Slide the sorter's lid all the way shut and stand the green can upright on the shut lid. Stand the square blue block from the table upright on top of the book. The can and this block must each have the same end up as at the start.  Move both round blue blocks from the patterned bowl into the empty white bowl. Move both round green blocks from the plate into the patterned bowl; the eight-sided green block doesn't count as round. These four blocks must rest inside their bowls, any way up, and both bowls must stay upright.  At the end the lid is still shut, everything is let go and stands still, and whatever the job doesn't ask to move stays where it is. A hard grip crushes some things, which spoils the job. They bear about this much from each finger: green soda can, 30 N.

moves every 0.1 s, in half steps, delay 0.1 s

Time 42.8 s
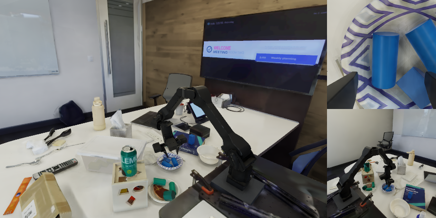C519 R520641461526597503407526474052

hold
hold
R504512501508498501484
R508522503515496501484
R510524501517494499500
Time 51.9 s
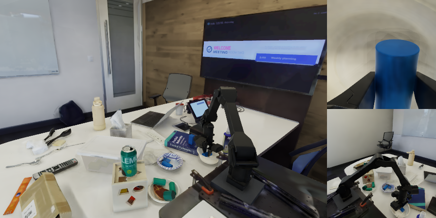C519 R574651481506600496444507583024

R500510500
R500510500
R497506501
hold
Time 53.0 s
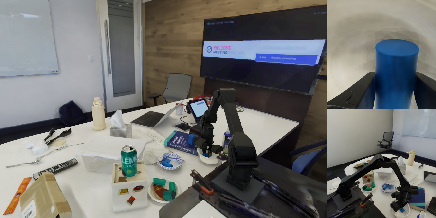C519 R574653481506600496444507583034

hold
hold
hold
hold
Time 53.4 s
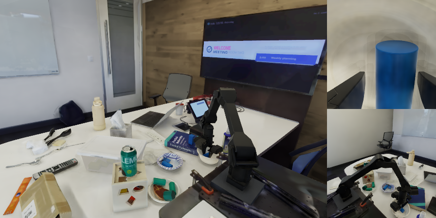C519 R574653481506600496444507583040

hold
R502488501
R501476503
R500470500
R501470498
R502468501
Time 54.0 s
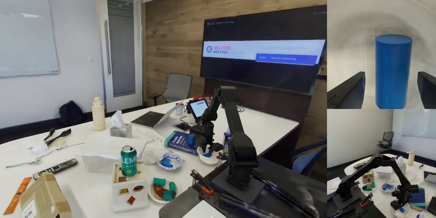C519 R574649481506600497444506583040

R500476500
R500476500
R500474500
R500470500
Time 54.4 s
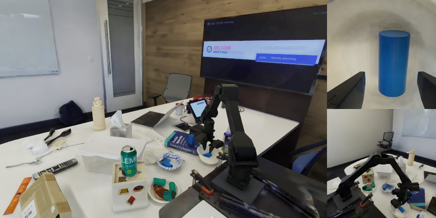C519 R574644481506600496444506583040

R501470498
R501470498
R500476500
R500490500
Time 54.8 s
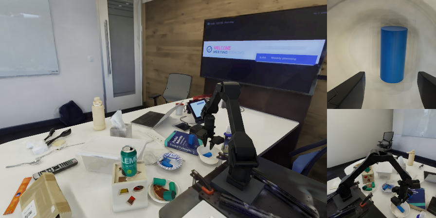C519 R574638481506600496444507583040

hold
hold
hold
R485500499
R442502496500494500500
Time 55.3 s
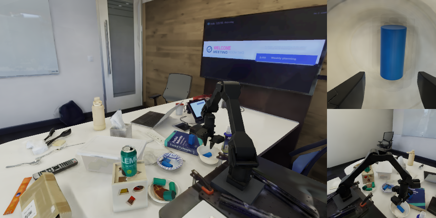C519 R574637481506600496444507583040

R386504488503486499500
R339508470504480499500
R316510450504478499500
R311508429504476501500
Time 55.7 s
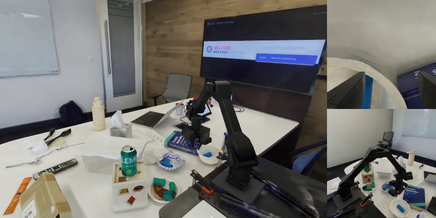C519 R550638477507600499436505577040

R323508412504476501500
R350508406503478503500
R388506419503484503500
R433504448502490501500
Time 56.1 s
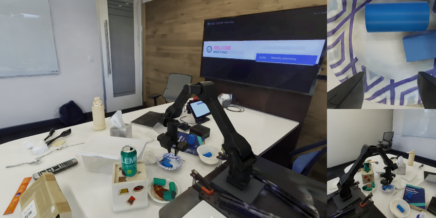C519 R518640460507600503425503566040

R473502479
R497500497
hold
hold
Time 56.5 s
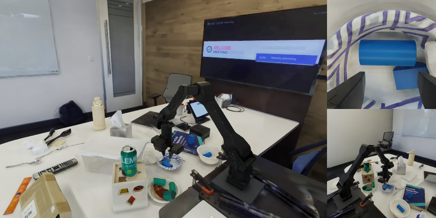C519 R512640456506600504423503564040

hold
hold
R498500499500500500528
R498500499500500500528
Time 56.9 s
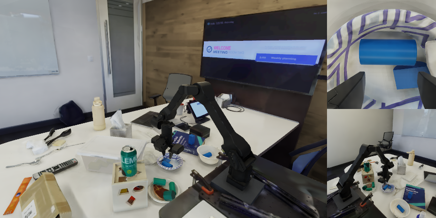C519 R512640456506600503423503564047

R500502500500500500514
hold
hold
hold
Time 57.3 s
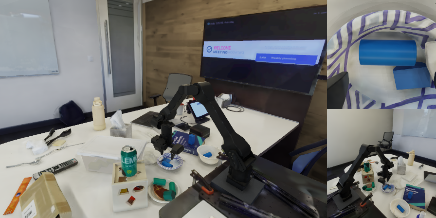C519 R512640456506600504423503564067

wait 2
R503512499503498499500
R502520501504496499500
R502524501505496497500
R502522501503496497500
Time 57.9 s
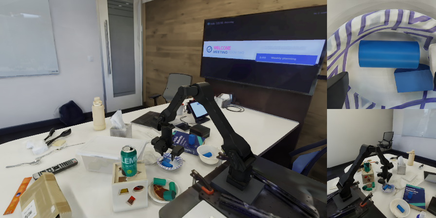C519 R512643456507600506422502563067

R500520500
R501518503
R501516503
R499514502
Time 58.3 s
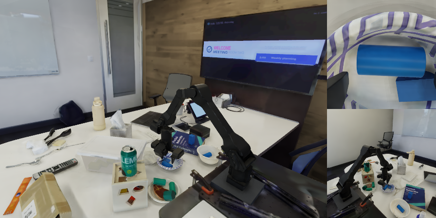C519 R513647456508599506421502561067

R499514502
R499512502502498501500
R499508502
R499506502
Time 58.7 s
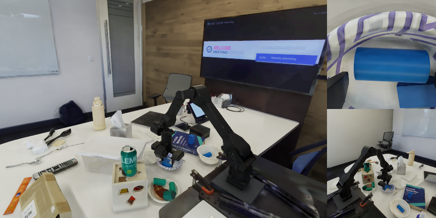C519 R513649457508599507421502561067

R500508500
R501510503
R499508502
R500510500
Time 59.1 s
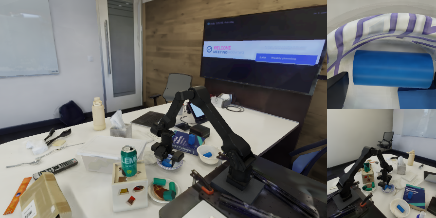C519 R513651457508599507420502561067

R499510502
R499508502
R497508501
R499508504
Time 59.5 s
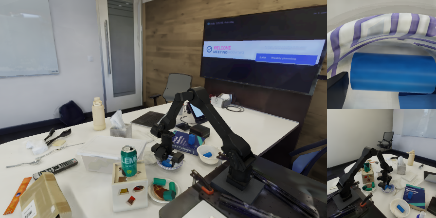C519 R513653457508599507420502561067

R499508502
R499506502
R497504501
hold
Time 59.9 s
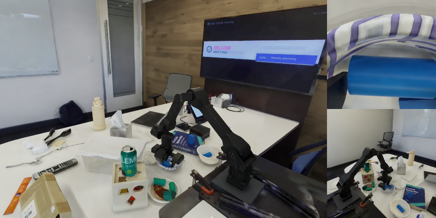C519 R513654457508599507420502561067

hold
hold
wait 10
R500500500500500500460
R499498502500500500460
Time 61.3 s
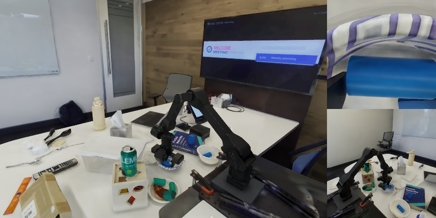C519 R513654457508599507420502561062

R499498502500500500460
R501500498500500500460
R500500500500500500460
R503502499501500498460
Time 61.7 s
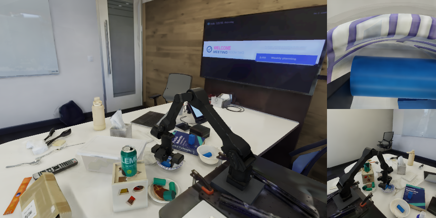C519 R513654457508599507420502561056

R500488500
R501476498
R500470500
R500468500
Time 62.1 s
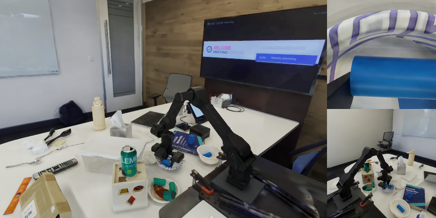C519 R513652457508599508420502560056

R500480500
R500480500
R500474500
R502470501
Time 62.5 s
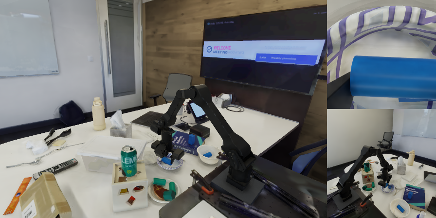C519 R513647457508599508420502560056

R500470500
R500480500
R498492499
hold
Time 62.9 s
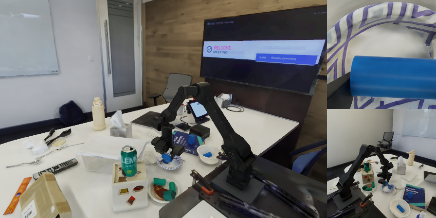C519 R513642457509599508420502560056

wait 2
R503498503499504502490
R515498511499516502490
R532496523499530504490
R552492534498546506490
R566490541499558508490
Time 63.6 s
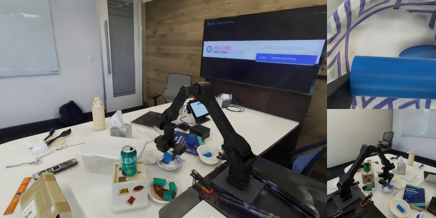C519 R518642460508599506430501571056

R580490545499568508490
R592490545499578508490
R601488544499584508490
R607488540499588510490
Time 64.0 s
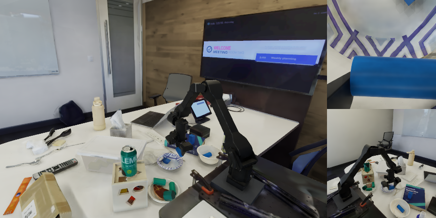C519 R534640469506600503472499596056

R611488533499588510490
R611486526499588510490
R609488519499586508490
R604490511499580508490
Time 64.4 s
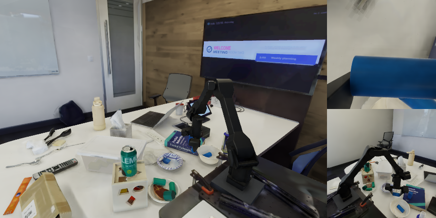C519 R556637475502600500533499594056

R596490504499572508490
R584490500498564506490
R568492499498554506490
R549494497499540504490
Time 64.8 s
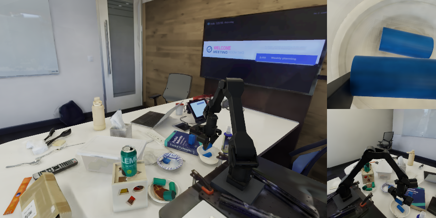C519 R573635476498600500574502568056

R528496497501524503490
R511496499502508501490
hold
hold
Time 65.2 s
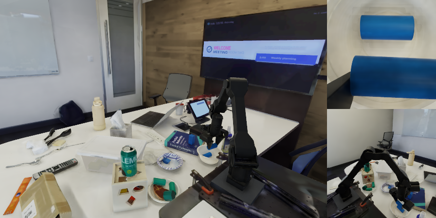C519 R578634476497600500583502556056

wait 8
R500514500498502499490
R500524500
R501530498496504499490
R503518497
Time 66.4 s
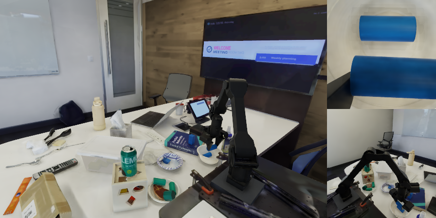C519 R578637476497600500583503555056

R503516499
R503520499498502499490
R502526494494504498490
R501522496
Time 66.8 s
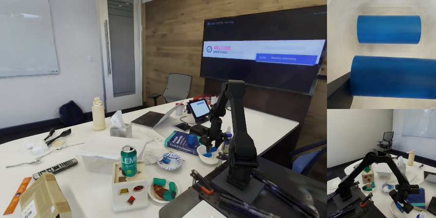C519 R578641475497600498584504554056

R501520498
R500518500
R501518498
R501516498
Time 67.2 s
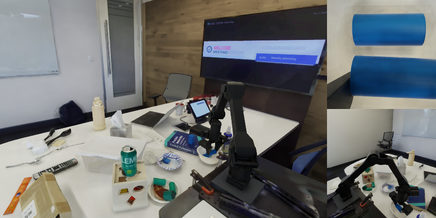C519 R578645475498600497585504553056

R501514498
R502512501
R500510500
R500508500
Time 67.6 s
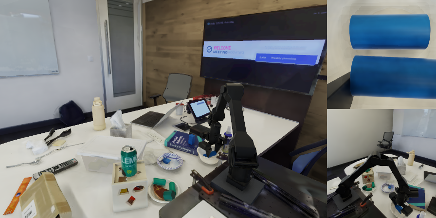C519 R578647475498600497585504553056

R502508501
R500508500
R500510500
R503510499
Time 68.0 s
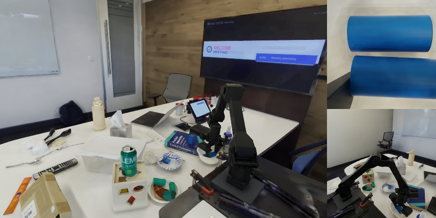C519 R578649475498600497585504553056

R502510501
R500508500
R500508500
R500510500
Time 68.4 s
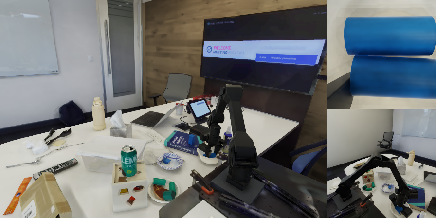C519 R578651475498600497585504553056

R501510498
R500506500
hold
hold
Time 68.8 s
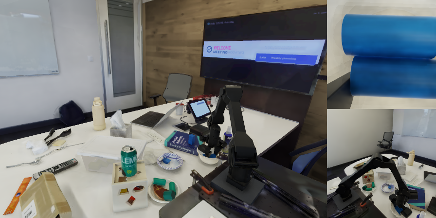C519 R578652475498600497585504553056

hold
R501500498501500498518
R502498501501500498518
R501500498500500500517
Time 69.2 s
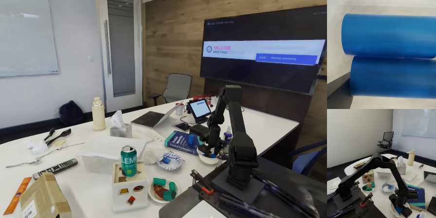C519 R578652475498600497585503553064

hold
hold
hold
hold
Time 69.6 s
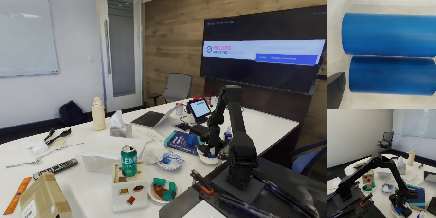C519 R578652475499600497585503553071

hold
R500488500
R500476500
R498470499
R500470500
R501476498
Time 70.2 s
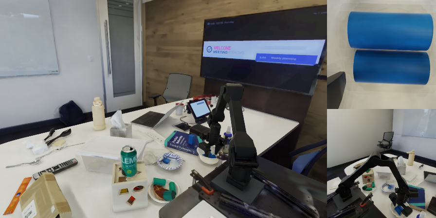C519 R578648475499600497585503553071

R500476500
R501474498
R500470500
R499470502
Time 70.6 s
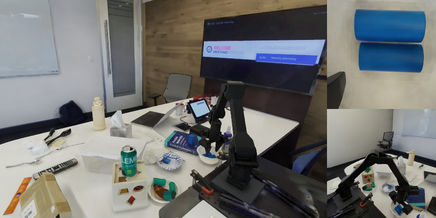C519 R578643475499600497585503553071

R501474503
R500486500
R499496502
hold
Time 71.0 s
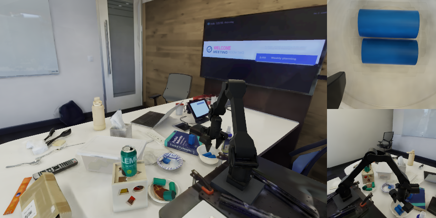C519 R578638475499600497585503553071

hold
R492500499500498500500
R465500497502488501500
R429500491504476501500
R396502478506464502500
R370504465508454503500
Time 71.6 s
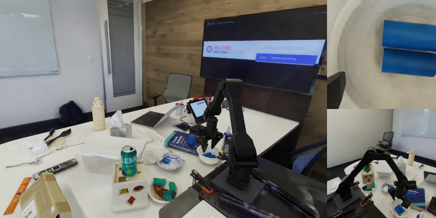C519 R569639474498600498578502562071

R354504450509448503500
R348502431511442504500
R349502410511438506500
R357500396510438508500
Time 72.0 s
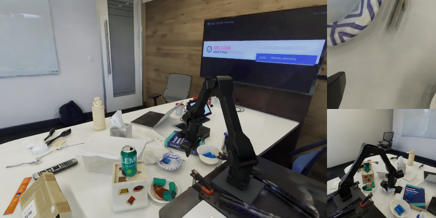C519 R541639462496600504550499587071

R371500386510438508500
R391500378508440507500
R412500378508444507500
R432500387506450508500
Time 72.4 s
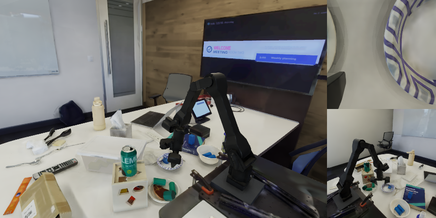C519 R517639440488599507510494599071

R451498406504460508500
R468498430503470505500
R482498458503482503500
R493500483502492501500
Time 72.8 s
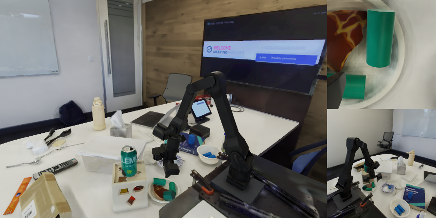C519 R508639423482598506484491598071

hold
hold
hold
hold
R497512501503498497473
